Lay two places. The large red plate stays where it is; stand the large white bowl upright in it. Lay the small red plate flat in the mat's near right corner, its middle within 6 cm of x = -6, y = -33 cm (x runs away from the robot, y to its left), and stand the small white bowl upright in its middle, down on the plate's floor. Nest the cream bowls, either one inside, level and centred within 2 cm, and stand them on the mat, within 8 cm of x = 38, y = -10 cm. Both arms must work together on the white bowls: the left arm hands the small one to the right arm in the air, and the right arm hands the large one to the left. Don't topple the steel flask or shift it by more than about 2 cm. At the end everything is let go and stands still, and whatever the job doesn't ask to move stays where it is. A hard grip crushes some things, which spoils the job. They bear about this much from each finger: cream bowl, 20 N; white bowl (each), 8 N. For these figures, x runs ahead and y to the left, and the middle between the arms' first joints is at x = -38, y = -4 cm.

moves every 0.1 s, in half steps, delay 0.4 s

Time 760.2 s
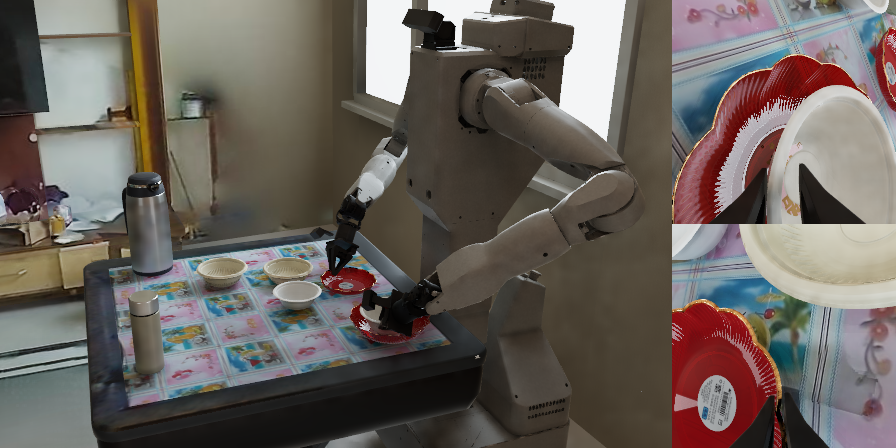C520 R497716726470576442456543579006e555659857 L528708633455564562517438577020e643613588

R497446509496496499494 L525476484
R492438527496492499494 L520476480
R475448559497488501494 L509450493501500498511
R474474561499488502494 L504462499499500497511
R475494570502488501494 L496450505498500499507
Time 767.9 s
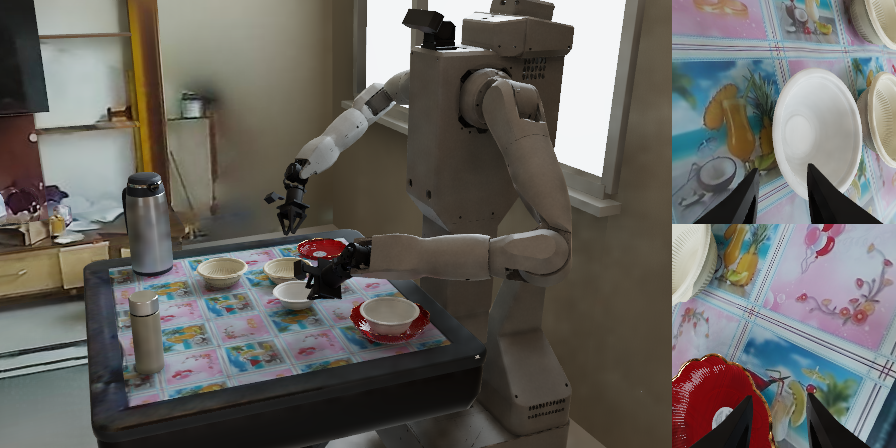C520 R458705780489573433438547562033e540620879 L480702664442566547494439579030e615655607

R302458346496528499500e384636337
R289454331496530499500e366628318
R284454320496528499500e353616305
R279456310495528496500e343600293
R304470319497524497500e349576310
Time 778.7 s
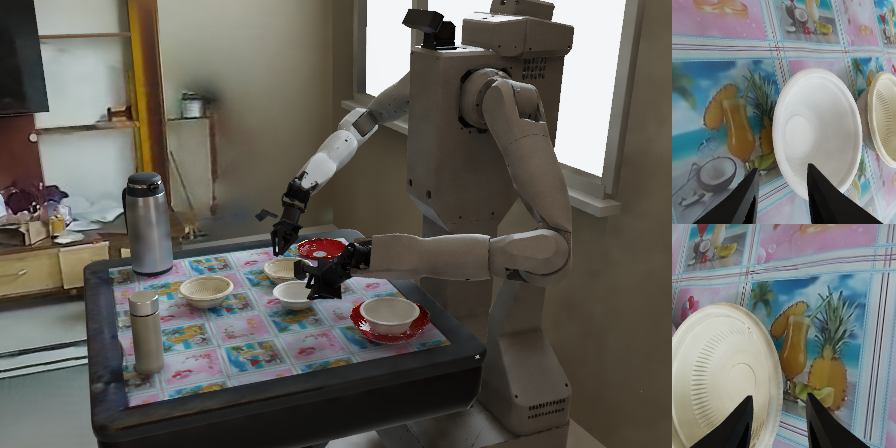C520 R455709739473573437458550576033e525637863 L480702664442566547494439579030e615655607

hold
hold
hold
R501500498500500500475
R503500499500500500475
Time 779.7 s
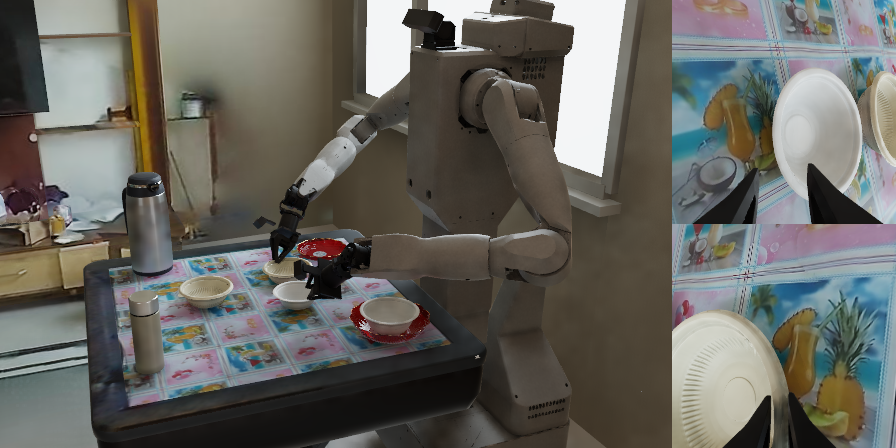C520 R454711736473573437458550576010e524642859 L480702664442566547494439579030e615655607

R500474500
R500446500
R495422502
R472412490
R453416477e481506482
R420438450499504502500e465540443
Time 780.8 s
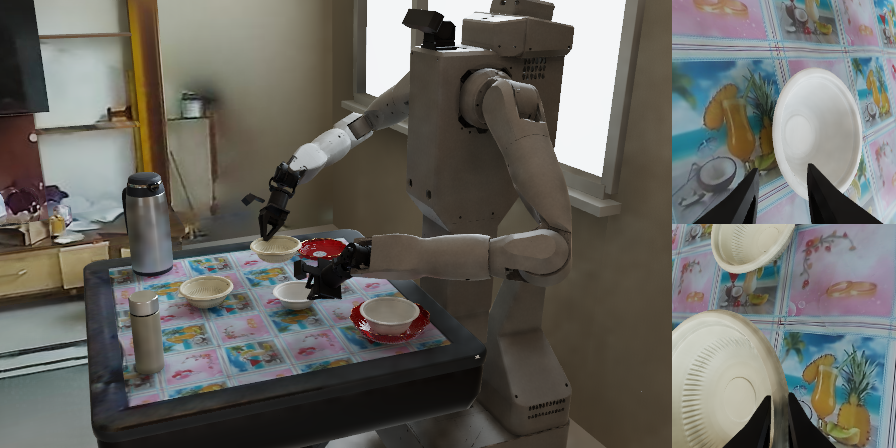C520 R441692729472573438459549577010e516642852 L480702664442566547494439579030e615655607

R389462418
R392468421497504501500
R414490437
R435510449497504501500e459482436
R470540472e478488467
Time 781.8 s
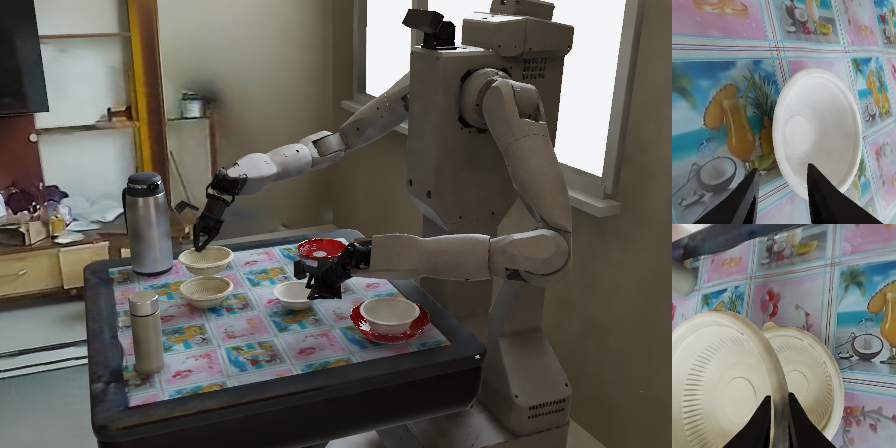C520 R401689699468572439463550578010e493647812 L480702664442566547494439579030e615655607

Re494492504
R497496501
R490490503
R493492502
R497496501
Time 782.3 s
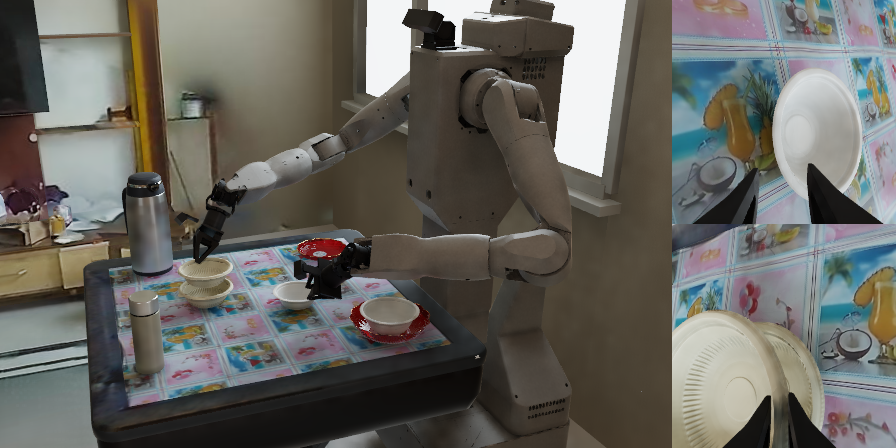C520 R402697700469574440464549579010e494648811 L480702664442566547494439579030e615655607

hold
hold
hold
hold
hold
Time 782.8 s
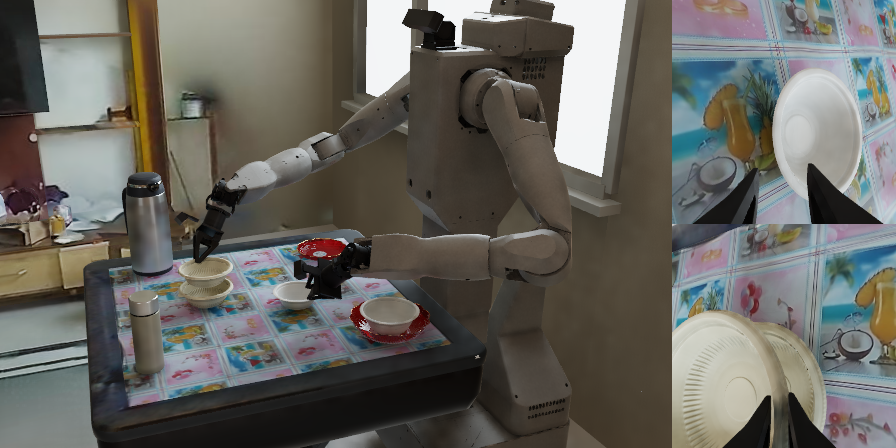C520 R401696700468573440464549579010e493648812 L480702664442566547494439579030e615655607

L492510504
L482516508
R499512497502500501500 L471524517
R498524495503500503500 L463532527
R498538495e496498492 L461534531
R502544494e497498490 L464532530
R499534497 L468524525e467514516
R494522500 L470520523e470510513
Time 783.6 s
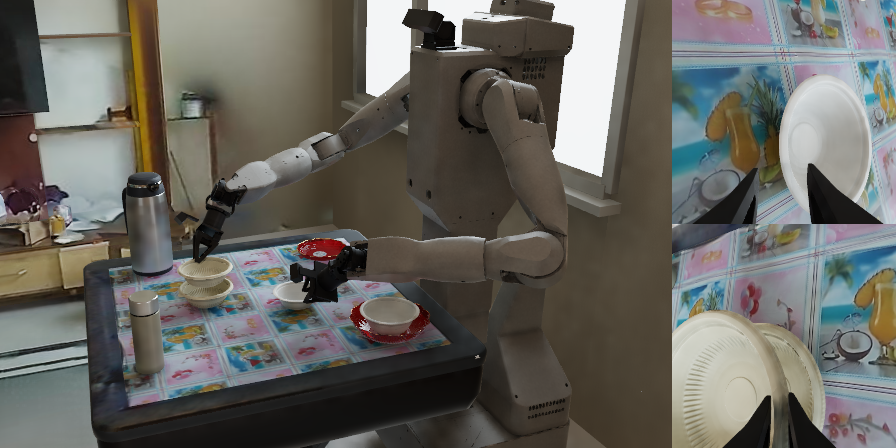C520 R400697701467573440464549579010e493648811 L476707666442567547494439579030e612658609

R496516501 L476510513
R498512499 L483506505
R501506498 L490500505
R501504498 L495500502
L497498503
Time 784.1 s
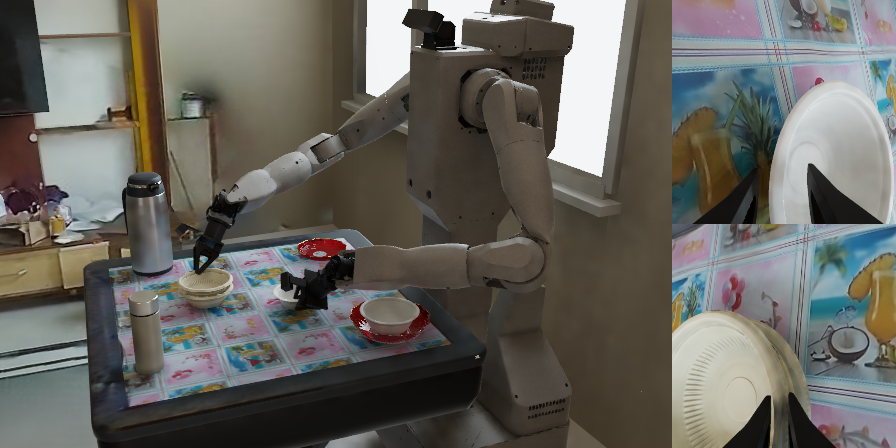C520 R400705700467573440464548580010e493648810 L471715672443567547494439579030e605662614

L496498501
R500502500502500501519 L497498501501498503479
R500502500502500501519 L497498501501498503479
R500502500502500501514 L499500504500500500489
hold
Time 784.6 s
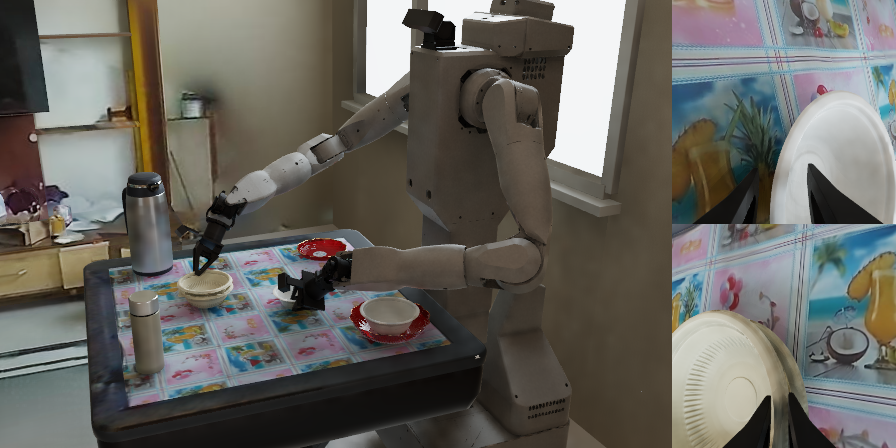C520 R400705700467573440463548580010e493648809 L470715672442567547494439579030e604663615

hold
hold
hold
R505488510 L501488498
R512476519 L501476498
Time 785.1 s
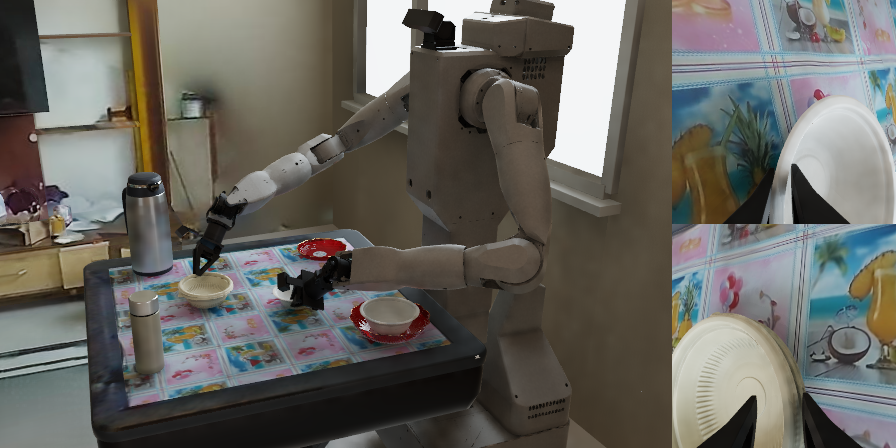C520 R400706700467573441463548580028e493648810 L469714673441566547494438579010e604663615

R519462530 L505454510
R516456544 L510434527
R527468542500500500509 L523422559
R541476534498498499509 L533420584
R578474532495496496506 L539424599e500508511
R607468539496496494500 L538430596e495512515
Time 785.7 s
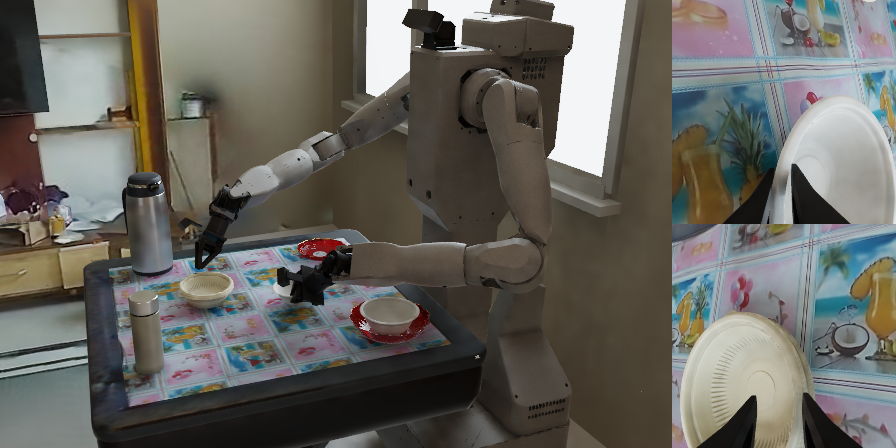C520 R403698703466573441463547580028e495647816 L469707674441566546494439579011e604663615

R625464543495494496500 L526446571
R619466553497496497500 L515460548
R619464553495496496500 L505480521
R620464550495496496500 L502496505
R623464548495496496500e561472586
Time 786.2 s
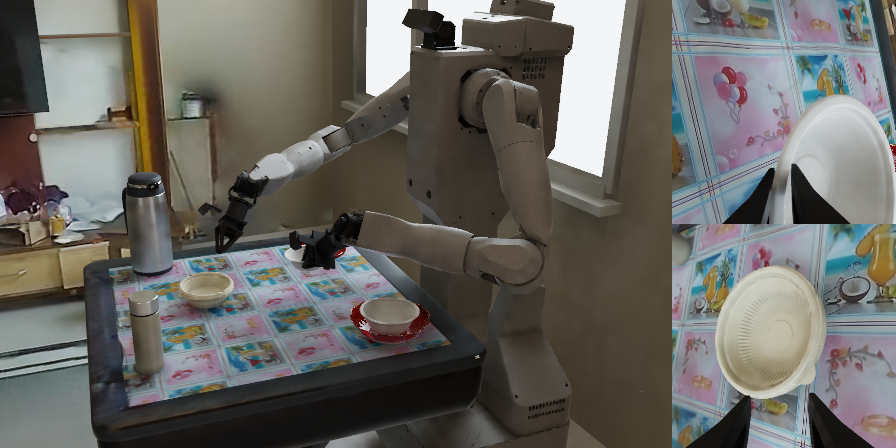C520 R422690710469571437461551577036e502644833 L478690693442567546495440580011e604664616

R624464547496496494500e560468581
R630466547496496494500
R641468546496494494500
R615474541498496495500
R598476535497496497500
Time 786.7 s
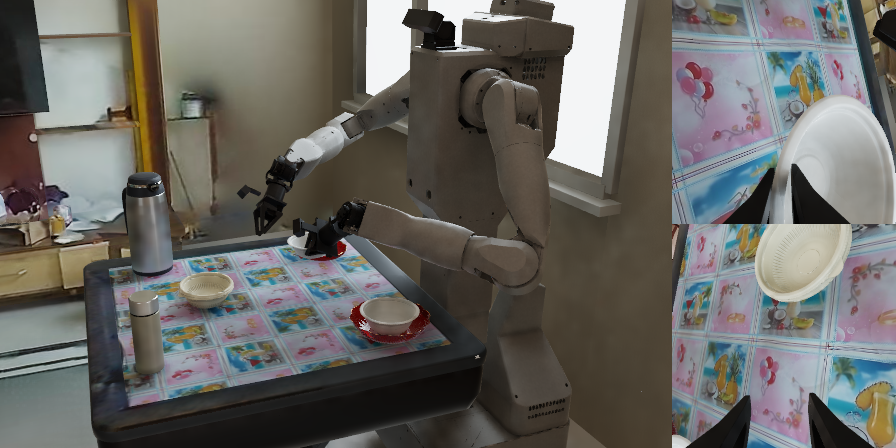C520 R449679721471568433461556573036e513636854 L478687697441566547495439579011e604665618

R554498509
R518516485e510528489 Le495492492
R496518482e502538482 Le495492492
R504510489 L498498495
R506502500
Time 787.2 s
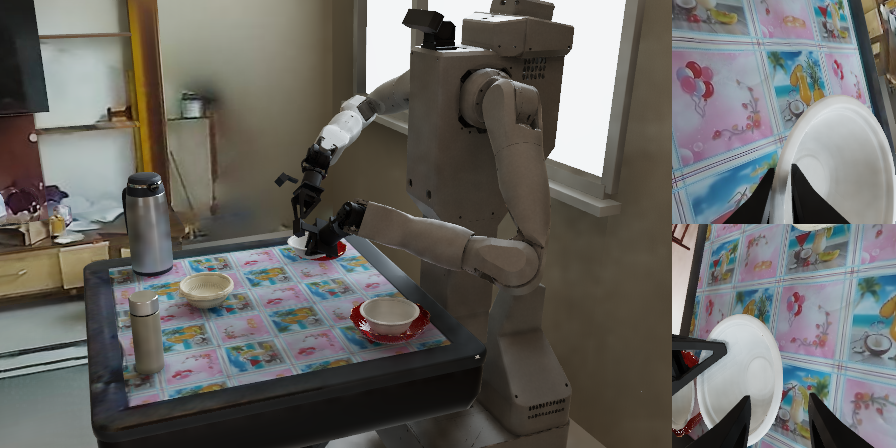C520 R476673728477567429459560569036e523627868 L478687697441566547495439579011e604665617

hold
hold
hold
hold
hold
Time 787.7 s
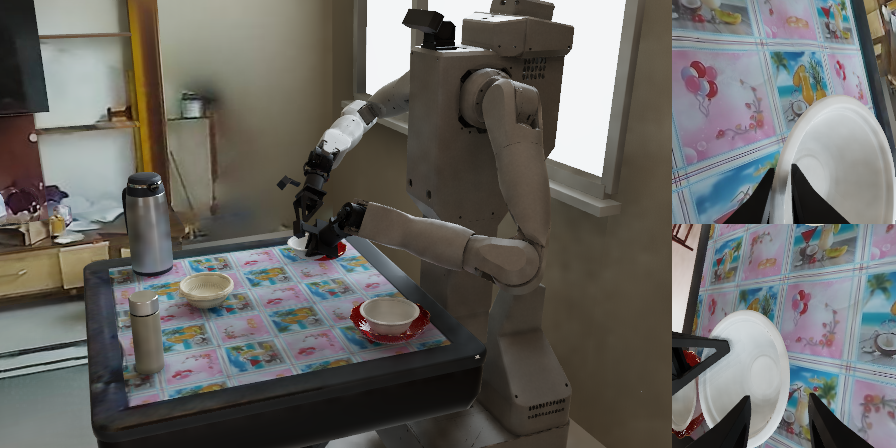C520 R475675726476567429460559570036e523630867 L478687696441566547494439579011e604664617

hold
R498512489501500498500
R494526476499500496500
R488536462
R489542454
R488534455
R489528460
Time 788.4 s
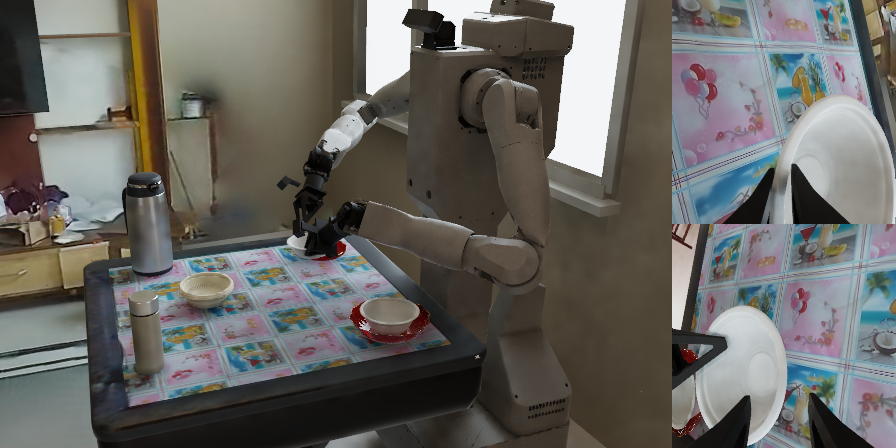C520 R474677725477567430461560570036e523633865 L478687696441566547495439579011e603664616

R491520471
R492514482
R495506492
R497502497
hold
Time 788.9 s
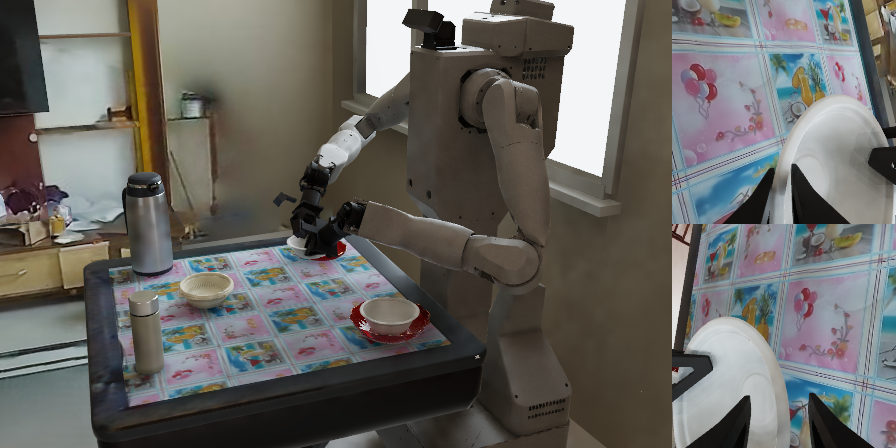C520 R473686716479567429462561569036e522642857 L478687696441566547495439579011e603664616

hold
R499500497502500501473
R498500499500500500473
R501500498500500500483
hold
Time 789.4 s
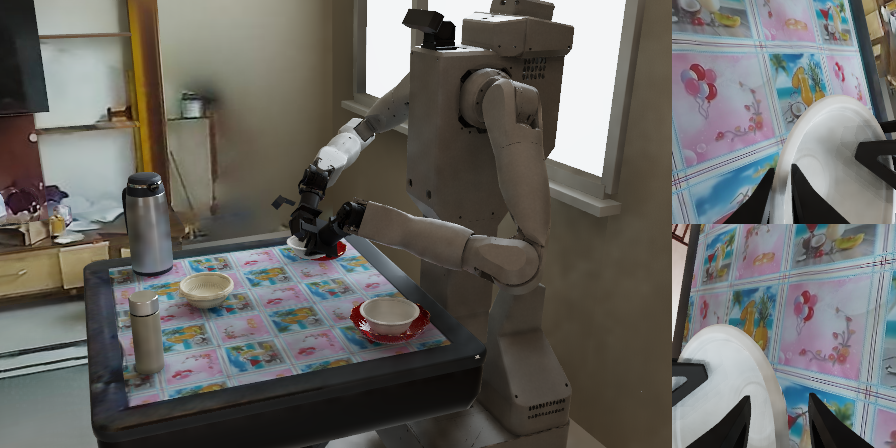C520 R472687715478567429461561569036e522644855 L478687696441566547495439579011e603664616

hold
hold
L500502500498500499527
L500500500498500499527
L499500502500500500517
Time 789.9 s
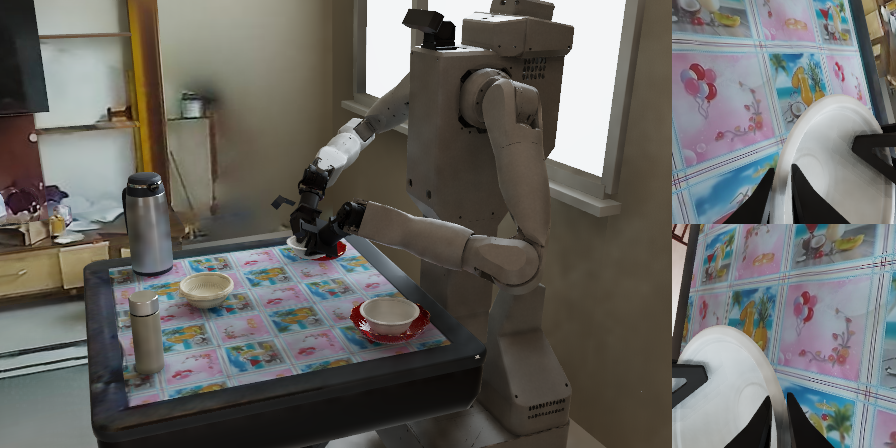C520 R472687715478567429461561569009e522644855 L478687696441566547495439579011e603664616

hold
hold
hold
hold
L511490493
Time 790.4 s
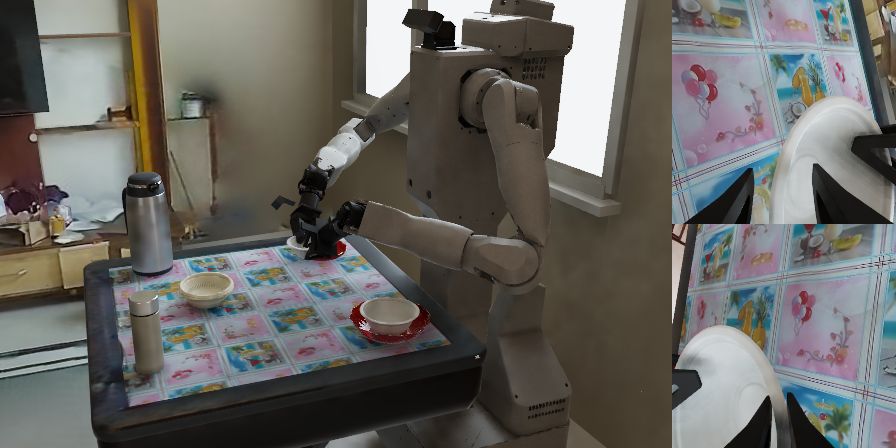C520 R472687715478568430461560570009e522644855 L478686696441566547495439579036e604663616

L520480486
L534466470
L546450461
R501504526500496500500 L541458464
R503510552500492500500 L534472472
R501520592502488501500 L531464479498500499523
R499522585504490501500 L522476491501500498523
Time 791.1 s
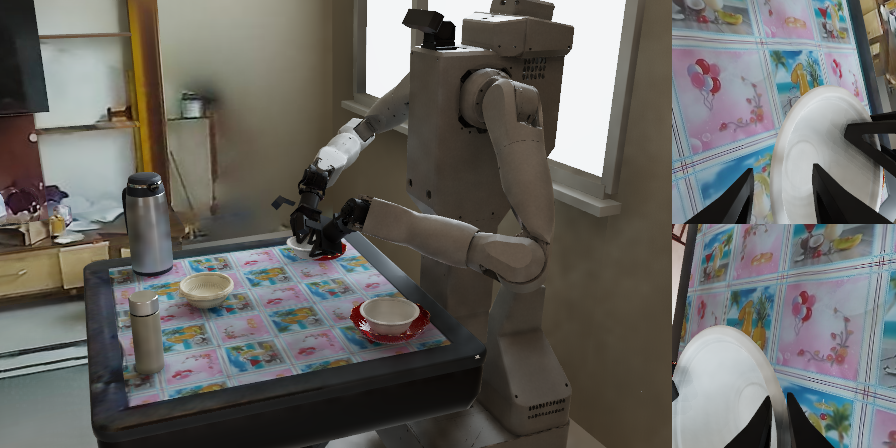C520 R472687715478568430461560570009e522642857 L483680692441566547495439579036e607660612

R500524594504490501500 L524466492500502500514
R500516570502492501500 L513476492
R504520589504488499500 L515472486
R500514570504490499500 L511482493
R502520590504488499500 L517472495
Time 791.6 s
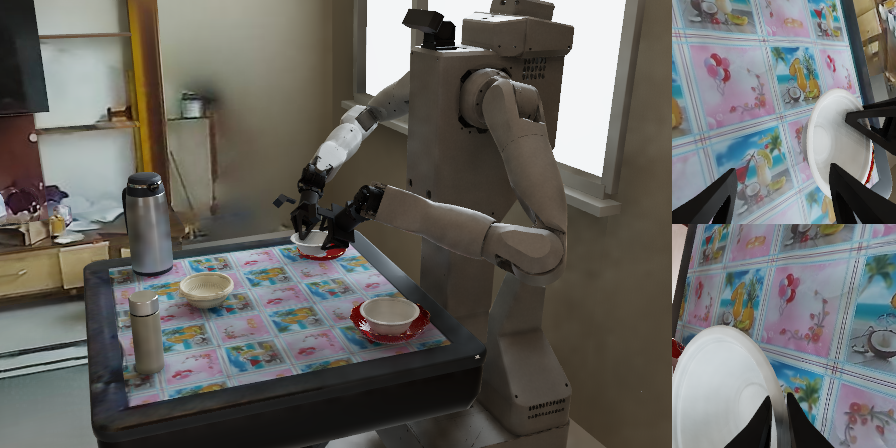C520 R473689729484566426454561564009e525632866 L490672688442566548495439579058e612654606

R498516570502492501500 L510482495e501474479
R503522597504488499500 L505490493e499476480
R505526623504484501500 L498496495
R510534644504480499500 L497496497
R501538656506482500500
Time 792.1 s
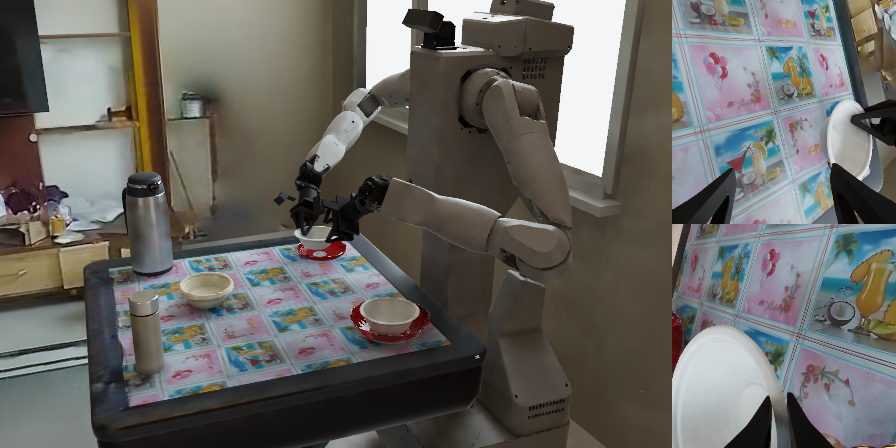C520 R474692746492566425448561560009e528617876 L493666686442566547494439579059e614650603

R496542600504490501500
R497550550 Le495486490
R504532506 Le495486490
R508512495
L499500496
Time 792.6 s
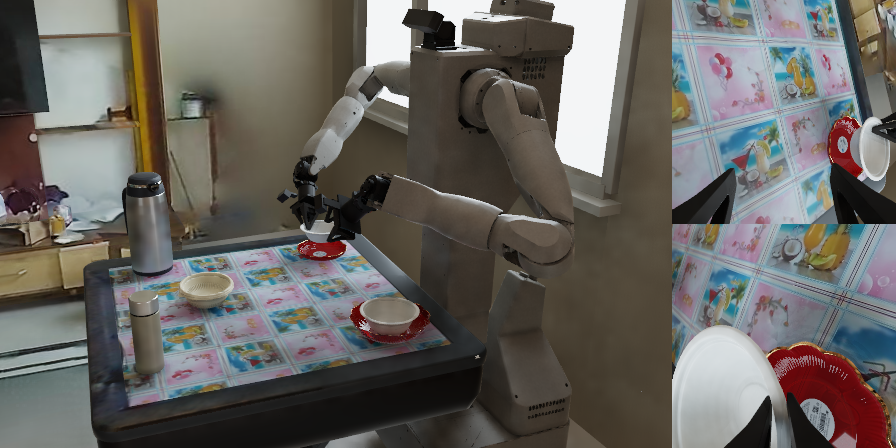C520 R475700776503568427439559552009e532602882 L493667685442567546494440580059e614648600

R497496503 L502504501
R497496501 L502504501
R496496501
hold
hold
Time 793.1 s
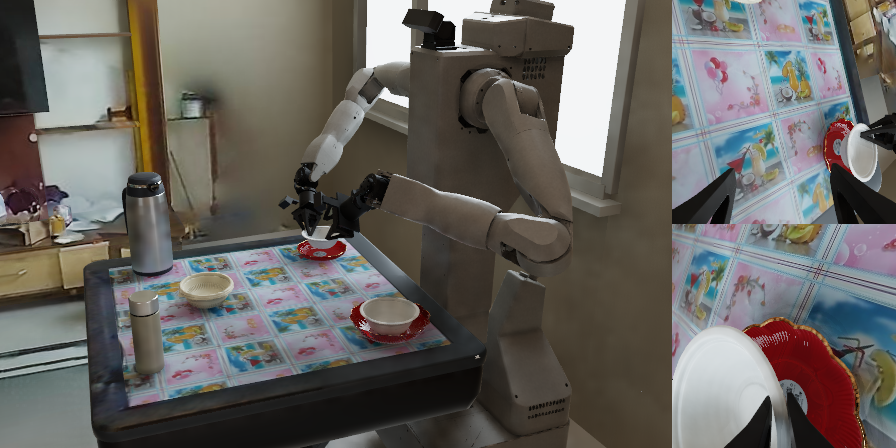C520 R477705776504567426440561552009e532603882 L492665686441566547495439579059e613647600

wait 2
R501518503
R501534503
R499542502
R504540499
R507530498
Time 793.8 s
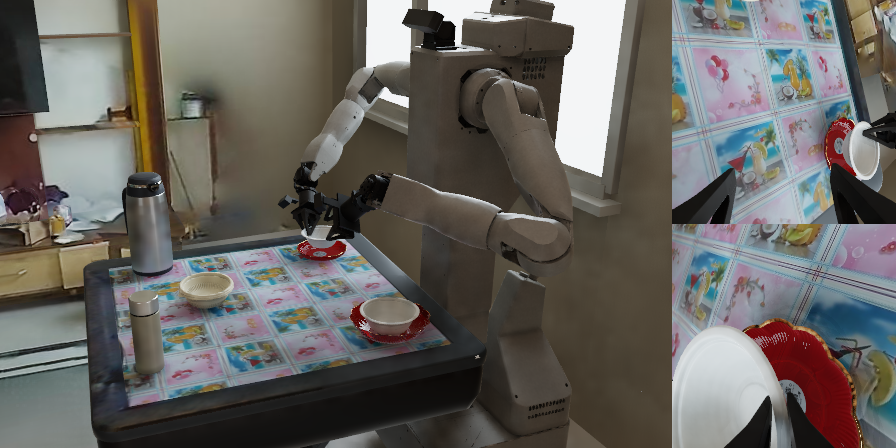C520 R477704776504567426439560552009e532603882 L493666686442566547495439579059e613646599

R503520499
R503510499
R502506501
R504504501
R504504501
